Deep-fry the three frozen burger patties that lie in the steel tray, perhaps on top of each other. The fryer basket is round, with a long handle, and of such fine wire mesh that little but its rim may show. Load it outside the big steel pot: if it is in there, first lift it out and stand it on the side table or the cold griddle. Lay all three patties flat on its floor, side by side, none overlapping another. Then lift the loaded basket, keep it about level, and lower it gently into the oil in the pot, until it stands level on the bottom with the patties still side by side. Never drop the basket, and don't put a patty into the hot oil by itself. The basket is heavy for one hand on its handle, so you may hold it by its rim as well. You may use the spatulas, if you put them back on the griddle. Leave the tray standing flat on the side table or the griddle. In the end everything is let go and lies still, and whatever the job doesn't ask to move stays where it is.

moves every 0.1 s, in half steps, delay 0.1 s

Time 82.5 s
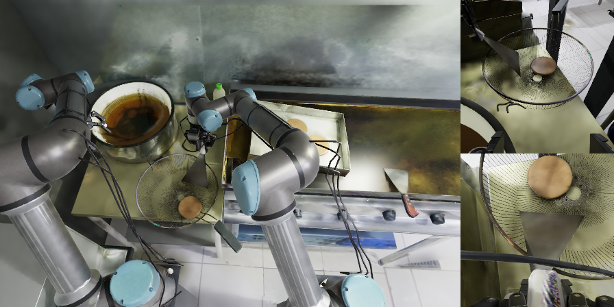C559 R471759410502599483402506521035 L375739401560574470456499410087

R531272512500514500490
R557254506498528502490
R617260505494550504490
R669270503490566505490
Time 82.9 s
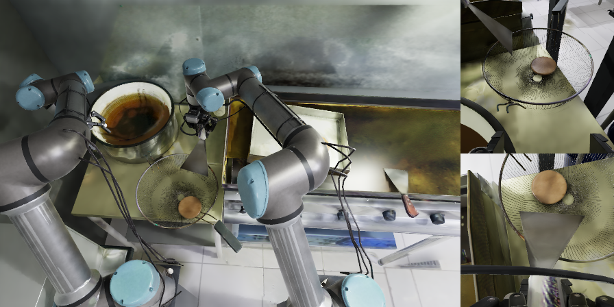C559 R476732412501599483404506528035 L375739401560574470456499410087

R737312503488582507490
R789354500487596509490
R828412487487608513490
R851454478487616515490
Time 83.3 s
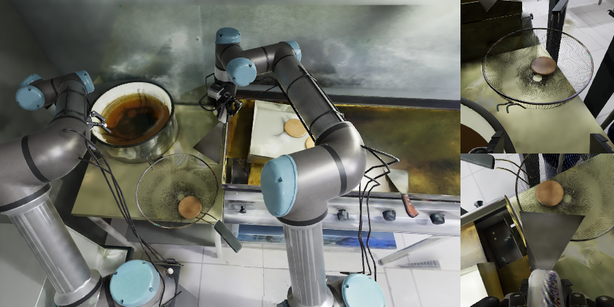C559 R505710413491597479420505559035 L375739401560574470456499410087

R856486459489624519490
R853506446491628519490
R838518432493630520490
R824524423495632522490
